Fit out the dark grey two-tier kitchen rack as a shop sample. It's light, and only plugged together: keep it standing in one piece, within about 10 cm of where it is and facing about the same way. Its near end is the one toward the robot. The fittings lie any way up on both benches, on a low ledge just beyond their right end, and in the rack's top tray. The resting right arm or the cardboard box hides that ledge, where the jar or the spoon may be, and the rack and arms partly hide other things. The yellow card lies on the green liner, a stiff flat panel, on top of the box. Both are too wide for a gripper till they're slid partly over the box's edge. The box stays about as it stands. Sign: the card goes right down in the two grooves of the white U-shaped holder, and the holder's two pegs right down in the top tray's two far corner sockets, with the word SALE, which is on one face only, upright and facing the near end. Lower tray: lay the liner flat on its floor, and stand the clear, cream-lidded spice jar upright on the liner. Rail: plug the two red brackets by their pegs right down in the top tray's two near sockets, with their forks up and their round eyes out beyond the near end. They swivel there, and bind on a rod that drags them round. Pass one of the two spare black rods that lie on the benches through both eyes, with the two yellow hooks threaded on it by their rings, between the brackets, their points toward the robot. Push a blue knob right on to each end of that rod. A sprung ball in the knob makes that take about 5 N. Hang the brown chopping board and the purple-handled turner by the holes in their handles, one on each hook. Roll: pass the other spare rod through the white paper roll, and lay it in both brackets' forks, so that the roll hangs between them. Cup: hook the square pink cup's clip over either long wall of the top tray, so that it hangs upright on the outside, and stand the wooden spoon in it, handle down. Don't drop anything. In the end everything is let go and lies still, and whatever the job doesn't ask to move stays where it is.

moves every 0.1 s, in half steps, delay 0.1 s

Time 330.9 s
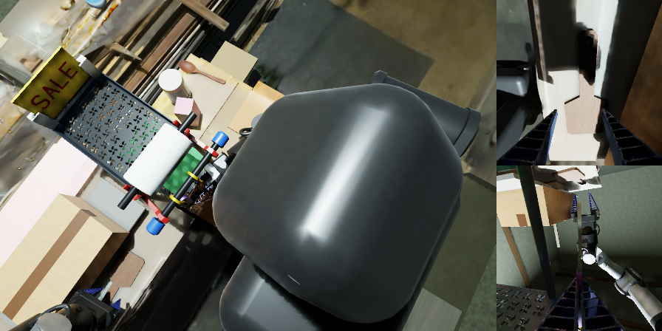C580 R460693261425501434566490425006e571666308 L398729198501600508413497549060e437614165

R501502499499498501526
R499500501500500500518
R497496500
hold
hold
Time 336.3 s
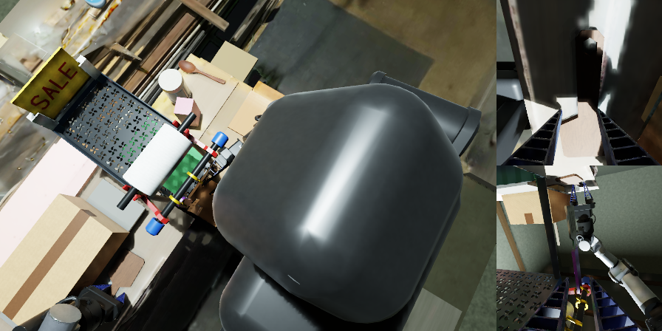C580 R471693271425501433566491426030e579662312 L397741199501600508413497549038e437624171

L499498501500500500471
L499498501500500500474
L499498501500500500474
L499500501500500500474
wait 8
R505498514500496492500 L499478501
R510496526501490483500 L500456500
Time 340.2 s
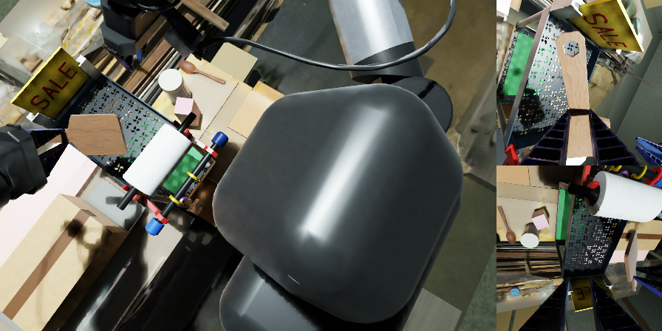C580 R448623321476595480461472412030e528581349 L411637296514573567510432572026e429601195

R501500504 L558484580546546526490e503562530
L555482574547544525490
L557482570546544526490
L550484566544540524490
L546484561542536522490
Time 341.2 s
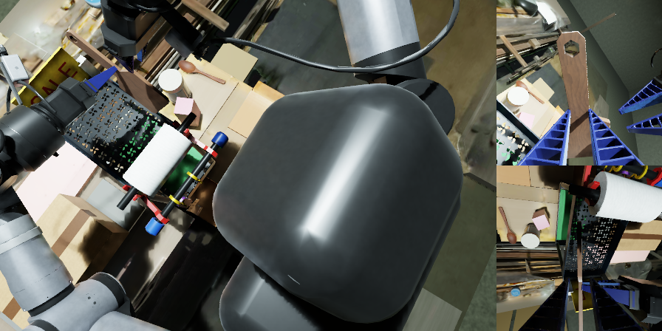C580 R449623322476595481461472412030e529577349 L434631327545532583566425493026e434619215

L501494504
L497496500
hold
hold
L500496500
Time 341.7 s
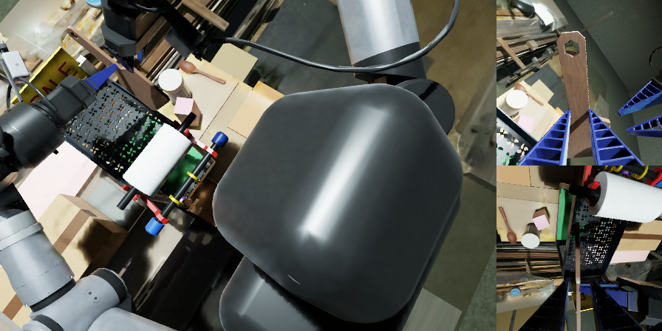C580 R449623322476595481461473412030e529577349 L434630328546531583566426491026e434619217

L500496500
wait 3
R496518498497498497500
R494536497493498495500
R493544493493498495500
R493540493
R492536491
R495534491
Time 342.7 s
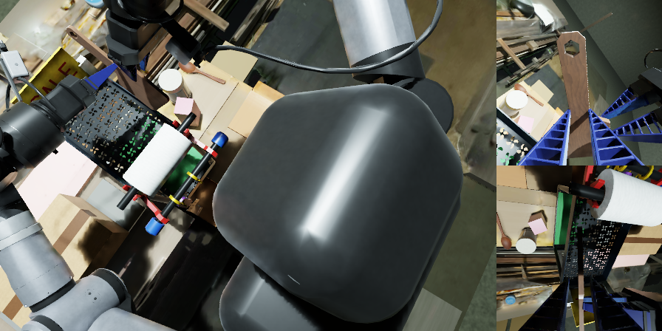C580 R447631321478595477461470413030e528581350 L434630328546531583566426491026e434619217

R497518494500500497470
R500506497500500497470
R499500499500500500484
R500500503500500500494
R500500503500500500494
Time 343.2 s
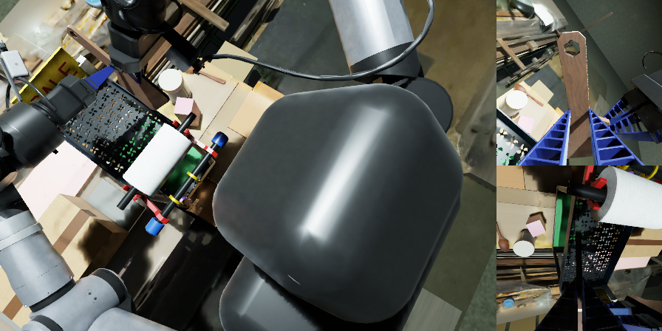C580 R447635320479595477461470413007e527582350 L434630328546531583566426491026e434619217

R500500503500500500494
hold
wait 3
L500500500500502500518
L500500500500502500518
L500500500500500500515
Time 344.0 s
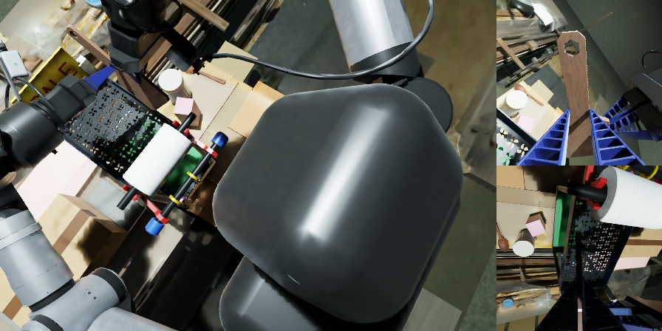C580 R447635320479595476462470413007e527582350 L434630328546531583566426491034e434619217

hold
hold
L499504501
L499504501
R511516503500496500494 L491498484
R521530508499492501494 L482490465
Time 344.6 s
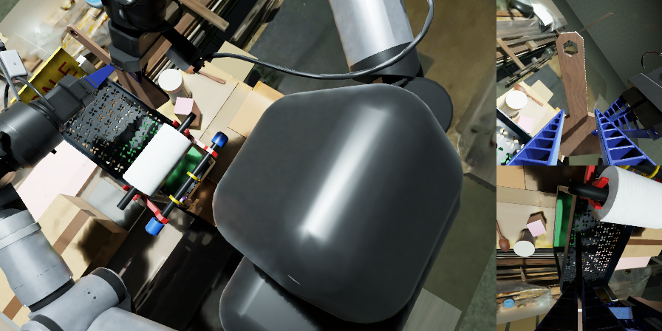C580 R447635320479595477462470412007e529583350 L434629327546531583566426491042e434619216

R538558517497488503494 L474484454
R549574520497484503494 L474484451
R564594525496478501494 L480490464
R571604527493474504494 L488494478
R578612526493474504494 L498498491
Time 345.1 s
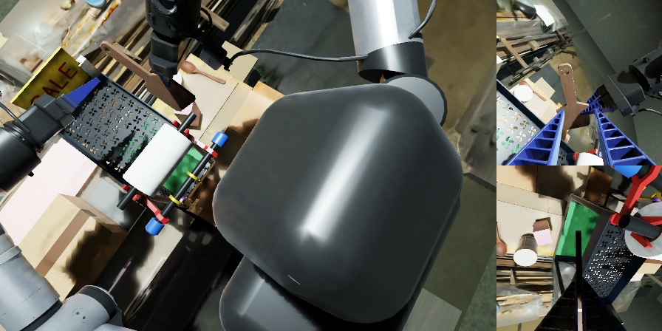C580 R458653326480594471478467408007e541590356 L428626317546531583566426491042e432617210

R580612522493474504494
R580612513491474505494
R582612509491474505494e558548504
R581608491490470507494e550550501
R576600476487468509494
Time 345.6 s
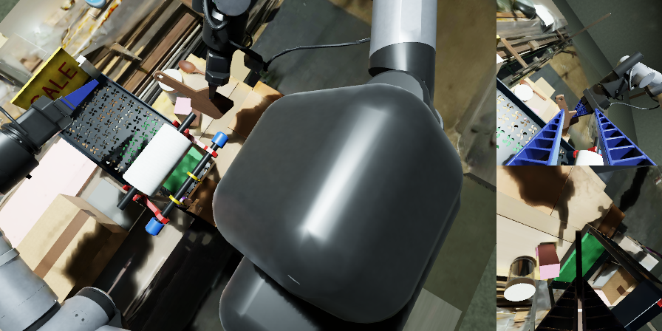C580 R478681330484590461505461408007e558600358 L428626316546531583566426491042e432617209

R574590456482468513494
R573586441482468516494
R566572418481468518494
R558558400479470519494
R547544389476472522494
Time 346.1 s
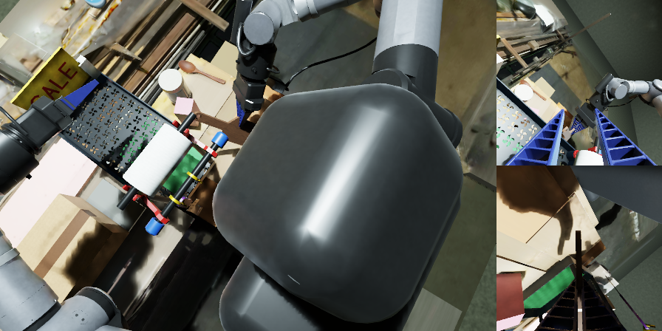C580 R496702316485581444540453421007e566612357 L428626316546531583566426491042e432617209

R542534383475472526494
R521514378475480529494
R505498376473486530494e524570470
R482476380475494529494e521564470
R469462390476502524494
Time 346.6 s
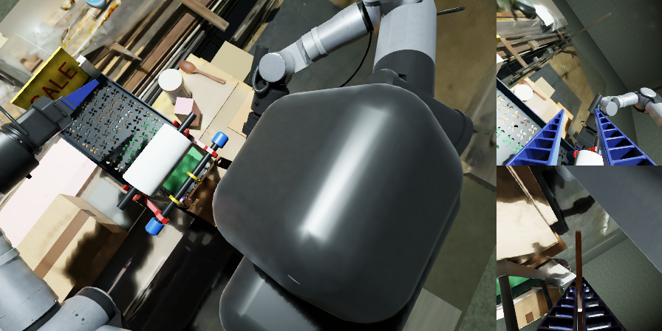C580 R502707286480563425566452442007e572626352 L428626316546531583566426491042e432617209

R463458409482504522494
R469462422484504518494
R472474446488502514494
R475484461491502511494
R475500488495502507494
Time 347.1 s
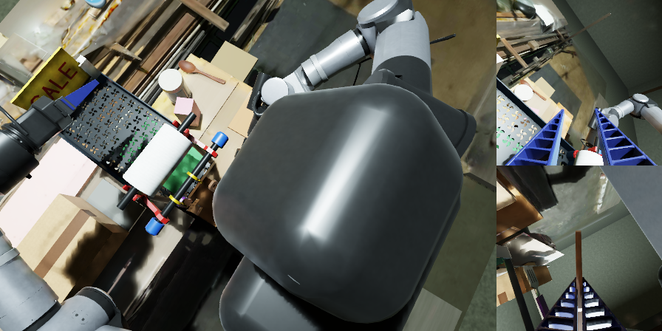C580 R495699266469548418572455447007e573636347 L428626316546531583566426491042e432617209

R477512505
R484510509
R491500502
R497498497
R497498497
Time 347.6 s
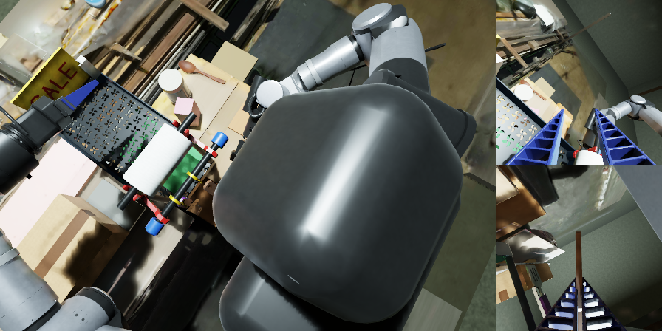C580 R491700266468546417573456447007e571639345 L428626316546531583566426491042e432617209

R497498497
R497498500
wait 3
R493502504503500503494
R487508509504498504494
R482512513505498506494
R482512513507498507494
R485514514507496507494
R485514514507496507494
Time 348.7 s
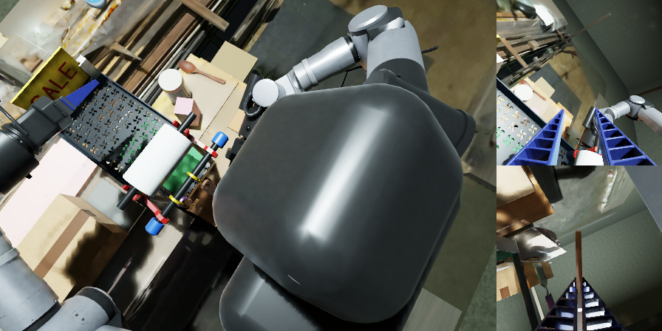C580 R488702268467548419576462447007e569640345 L428626316546531583566426491042e432617209

R484512515505498506494
R484512512504498504494
R484512512
R485510511
R484510512
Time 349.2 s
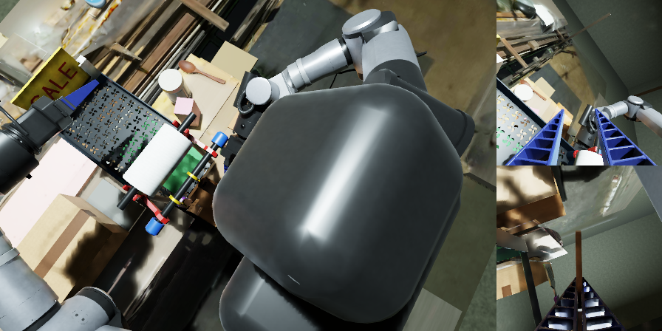C580 R485706272467550420578466447007e566642344 L428626316546531583566426491042e432617209

R483510511
R484510509
R487510509
R493506507
R496500504
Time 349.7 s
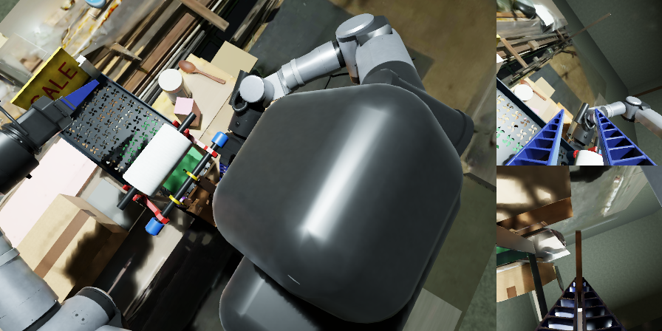C580 R481708274467550420578467447007e563644343 L428626316546531583566426491042e432617209

hold
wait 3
R510500493
R522500485
R529500484
R532498482
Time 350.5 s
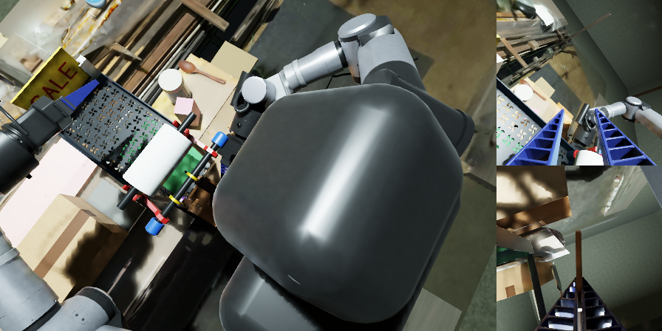C580 R483708272467549420578467447007e565644343 L428626316546531583566426491042e432617209

R523488487
R514478492
R506476497
R501478499
R500488500
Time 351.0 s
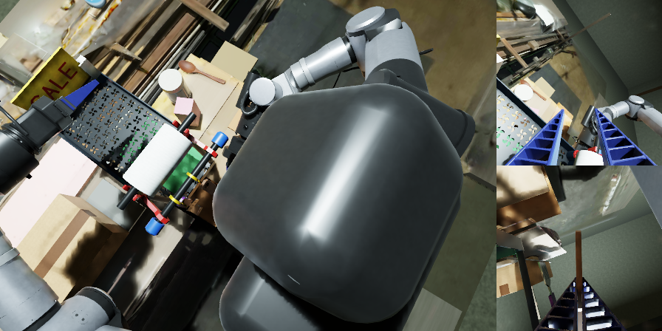C580 R487703270467549419578466447007e568641345 L428626316546531583566426491042e432617209

hold
hold
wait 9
R496504501
R491506505
R486508505
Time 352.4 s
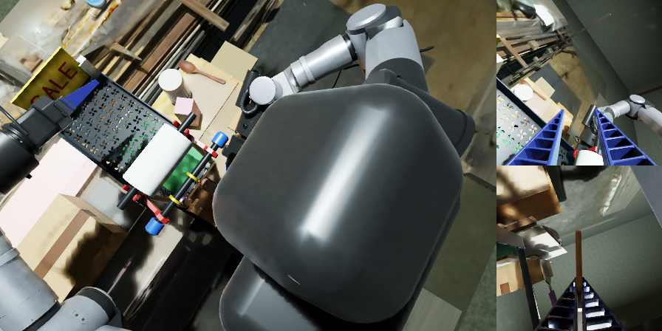C580 R486703271467550420578467447007e568640345 L428626316546531583566426491042e432617209

R486506505
R484506506
R486506508
R484506506
R484506506
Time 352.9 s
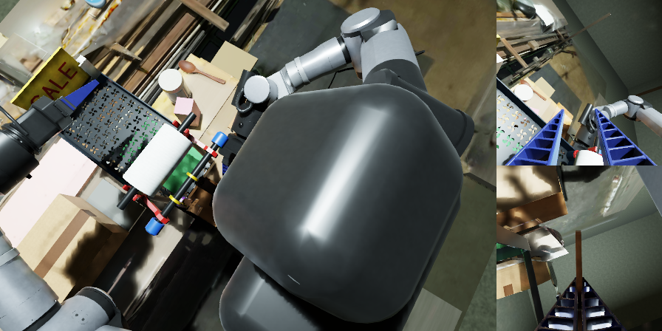C580 R484705272467550420578466447007e565642345 L428626316546531583566426491042e432617209

R484506506
R487506507
R491502502
R494498500
R496496498
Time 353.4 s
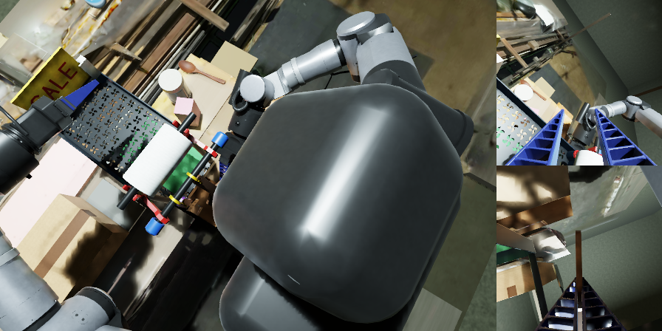C580 R482707274467550420578466447007e563643344 L428626316546531583566426491042e432617209

R496496498
R497496500
hold
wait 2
R494502505507500507494
R487506512512500513494
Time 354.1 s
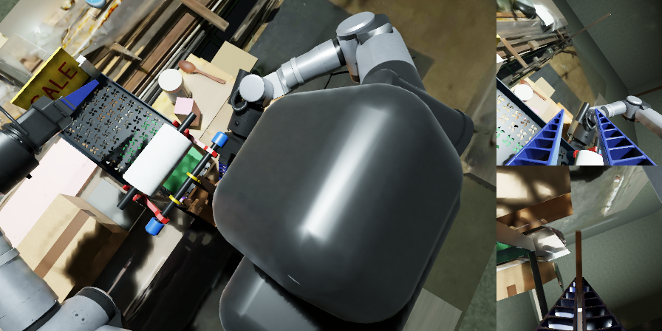C580 R481707274466550420578468447007e563643344 L428626316546531583566426491042e432617209

R484510518515502516494
R484510518516502518494
R488508514514500515494
R490506512511500512494
R494506508505502506494
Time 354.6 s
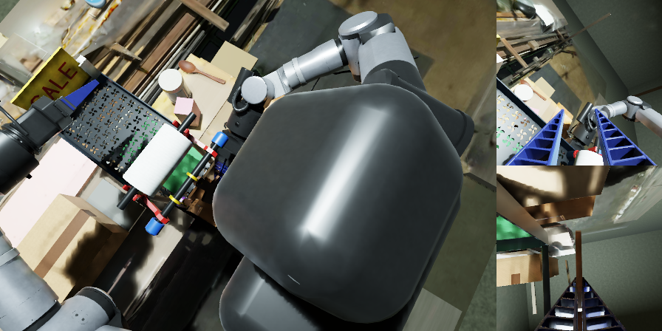C580 R477708277459554426582486444007e564643344 L428626316546531583566426491042e432617209

R500504503
hold
hold
hold
R501506501
R501508501
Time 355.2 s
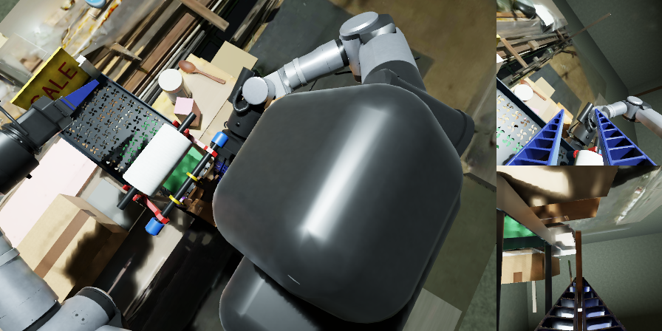C580 R476709278458554427581488443007e565643344 L428626316546531583566426491042e432617209

R500510500
R500508500
R503510500
R500500500
R500500500
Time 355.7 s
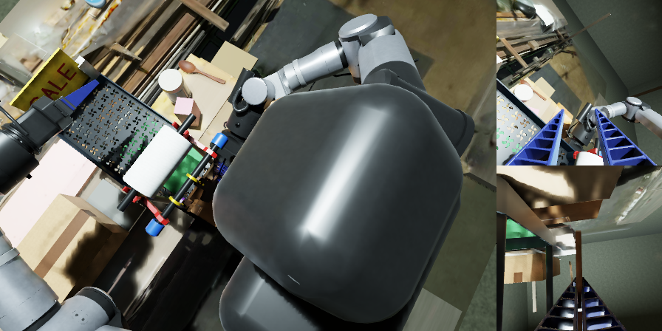C580 R476710278457554427581488443007e565644343 L428626316546531583566426491042e432617209

hold
hold
hold
hold
hold
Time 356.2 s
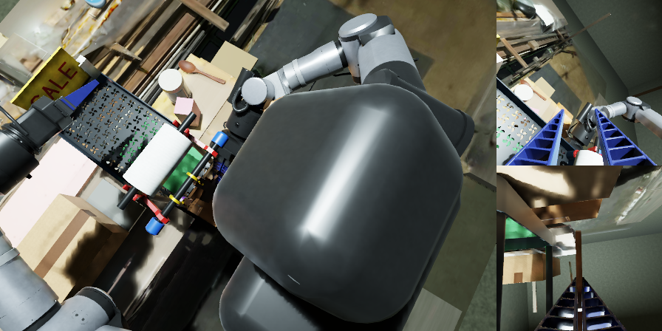C580 R476709278457554428581488443007e564644343 L428626316546531583566426491042e432617209

hold
hold
hold
hold
hold
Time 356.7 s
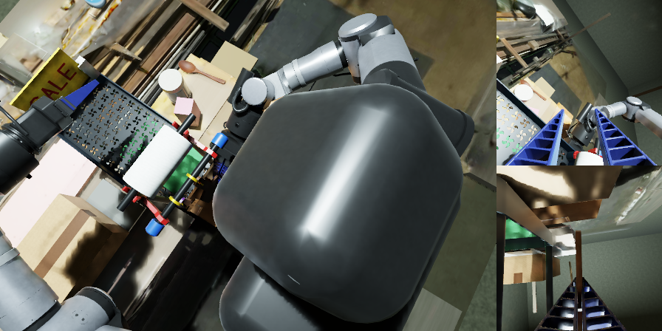C580 R476710277457554428581488443007e564644343 L428626316546531583566426491042e432617209

R500500500500500503526
R500500500500500503526
R500498500500500500519
R496496498
R496496498
hold
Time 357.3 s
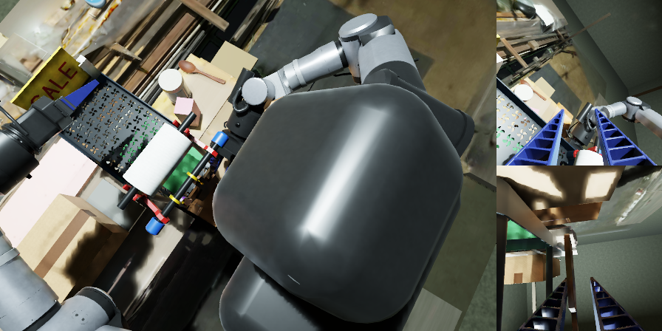C580 R476710278457555428582489443032e565644343 L428626316546531583566426491042e432617209

R500496497
R508486512
R517474528
R523462549
R527456556501498501500
R520468560510484507540
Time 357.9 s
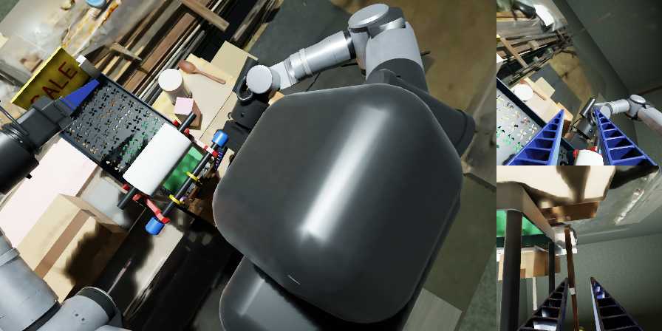C580 R480705285458555428582489444032e567639346 L428626316546531583566426491042e432617209

R510480558519472512540
R496488569530462518532
R493494578537454523513
R488496582539450524505
R489496583540446523500
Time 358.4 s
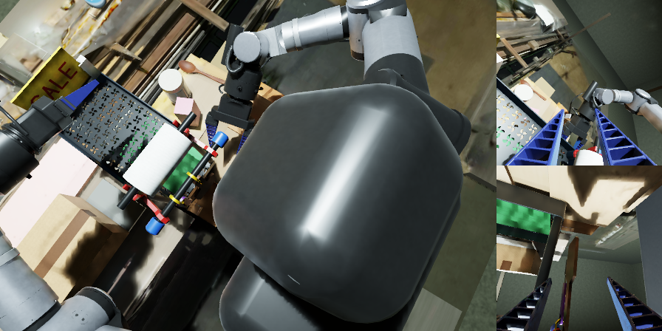C580 R483702302473567431596512474077e561632351 L428626316546531583566426491042e432617209

R484498577540444523500
R480500573540444523500e442490502
R472504564540444523500e441492498
R461502558541444524500
R456506549543442523500
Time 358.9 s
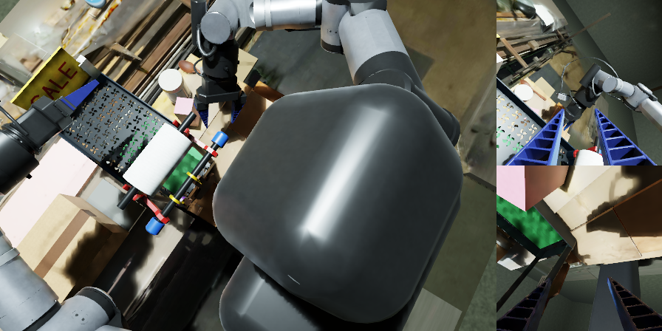C580 R478703322488586451589531533078e546628352 L428626316546531583566426491042e432617209

R453510543542440522500
R443512533540440520500
R439514529540442520500
R435514521540444520500
R438516522540446520500
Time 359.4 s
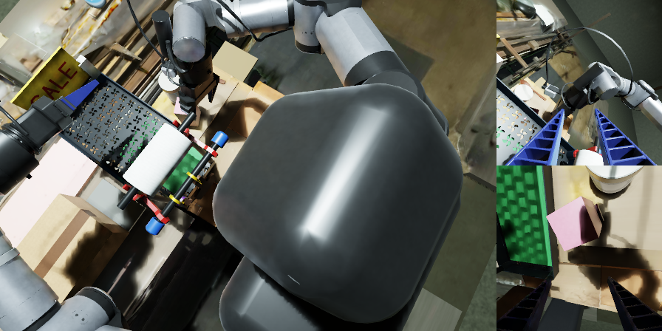C580 R464707334487598482551522583078e533625350 L428626316546531583566426491042e432617209

R446516512532452517500e472512482
R456516511526460514500e479516484
R469530504515474508500
R480546499508486503500
R490544498504494502500
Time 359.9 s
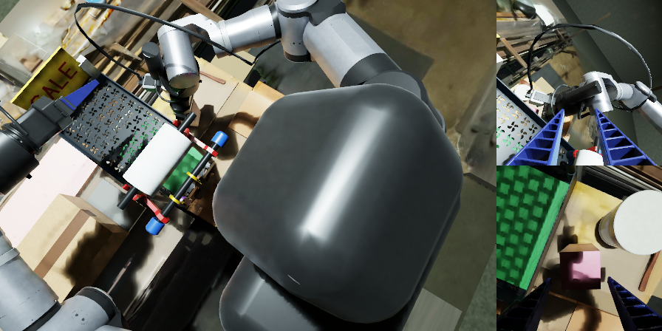C580 R452713338478597501517503599078e526627346 L428626316546531583566426491042e432617209

R497536497
R500520497
R500508494
hold
R499502496
